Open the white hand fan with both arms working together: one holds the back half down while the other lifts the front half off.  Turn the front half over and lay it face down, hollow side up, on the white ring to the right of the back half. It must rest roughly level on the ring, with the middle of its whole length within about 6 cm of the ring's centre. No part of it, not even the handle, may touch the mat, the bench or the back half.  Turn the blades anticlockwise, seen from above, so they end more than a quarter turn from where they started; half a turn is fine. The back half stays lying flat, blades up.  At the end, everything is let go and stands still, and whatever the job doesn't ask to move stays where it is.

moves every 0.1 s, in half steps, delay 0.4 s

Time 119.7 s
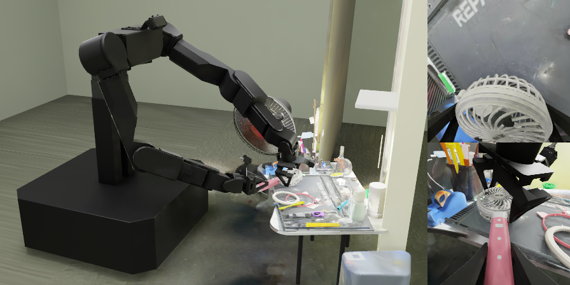C519 R552690677591517538540494408027e443648633 L577692688515596525454529416091e528602724

R497472499487500501490
R497472499488500503490
R498470501490500502490
R497474499491500499490
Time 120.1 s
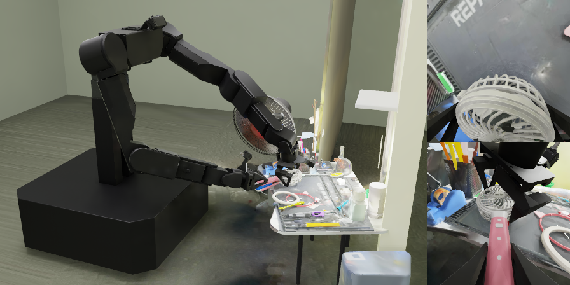C519 R551688677590524535539490408027e441649632 L577692688515596524454529416091e528602724

R499476498491500499490
R499474498491500499490e500494485
R499474498491500499490e502494484
R497482499
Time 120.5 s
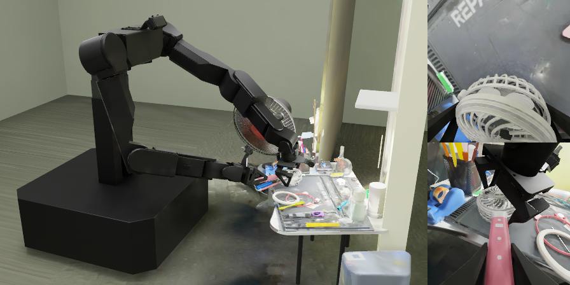C519 R551685677589531533539485409027e440649631 L577692688515596524455528415092e528602724

R502484495
R502486495
R502488495
R502488495
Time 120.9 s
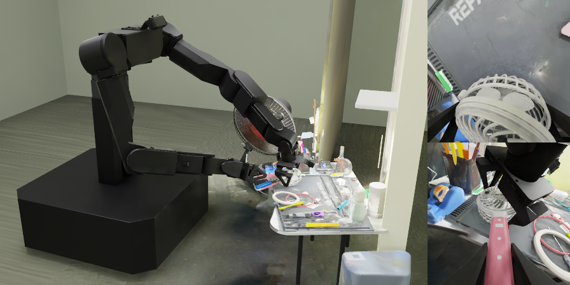C519 R550683677589534530538482409027e439649630 L576692687514596524455528415092e528602723

R502488495
R502490495
R503492497
R503496497
R503498497
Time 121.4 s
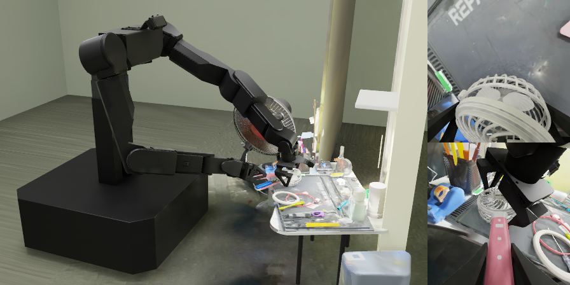C519 R550682677589534530538481409027e439649630 L576692687514596524454528415092e528602723

R503498497
L497500499501500502472
L497500499500500500472
L500500500500498500472
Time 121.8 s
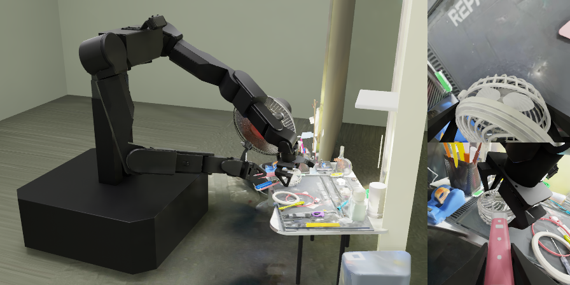C519 R550682677589533531538480410027e439649629 L577692687515596524454528416089e528602723

hold
hold
hold
hold
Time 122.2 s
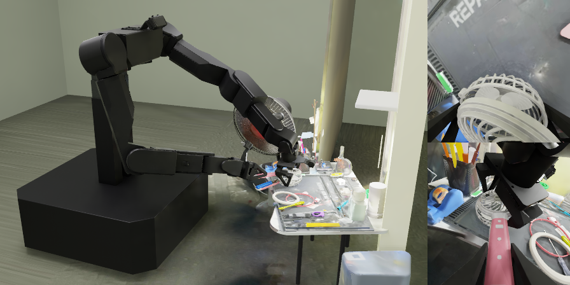C519 R550681676589533531538480410027e439649629 L577692687515596524454528416089e528602723

hold
L497500499500500500514
L497500499500500500512
L497500497500500500510
hold
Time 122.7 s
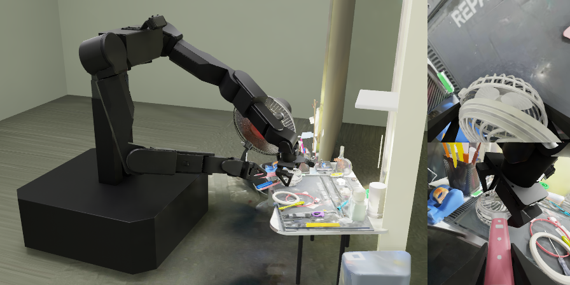C519 R550681677589533531538480410027e439649629 L577692688515596524455529415089e528602723

L497500497
L497500497
hold
L495480493
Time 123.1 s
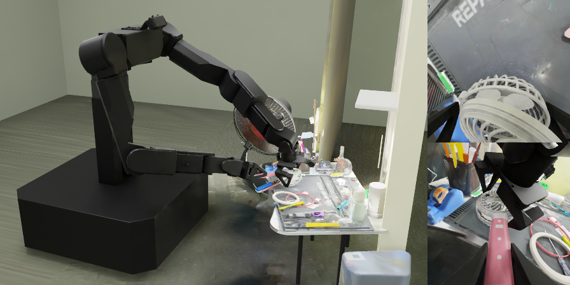C519 R550681677589533531538480410027e439649629 L577692688515596525455529415098e528602723

L493462488
R498496501 L496434478
R499490498 L500414483
R499486498 L503394481491512495500
R499482496 L500392489487516494500
R496482495 L494404513483518494500
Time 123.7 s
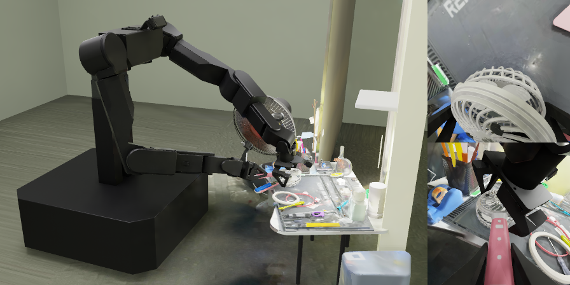C519 R550681676590533530538480410027e439649629 L572689686512596526456529415099e529599726

R498482494 L492416518478522494500
R501464459478506489490 L487422520476524494500
R505448425456512481490 L490422519476524493500
R500456429444510477490 L498444512490536496500
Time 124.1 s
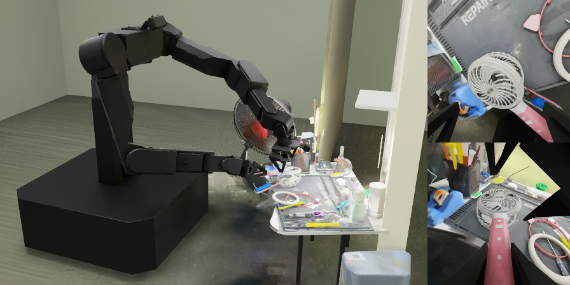C519 R550679677589533531538480410027e439649628 L570671683515597519449524417099e534591736

R499476453440504479490 L504470509504550499500
R501484470439502481490 L513482506511552496500
R502484463436504480490 L517488517513548495500
R502490456436504480490 L521488522514548497500
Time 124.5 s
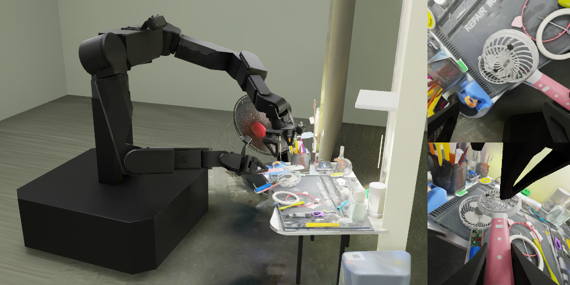C519 R551673666594530515529452417027e438648625 L567660686518598501433514427099e536585751

R501498454437504482490 L528488528513546495500
R501504452436506484490 L531486524513544495500
R501502452434506485490 L527488526514546497500
R502504461435504487490 L530488521513546495500
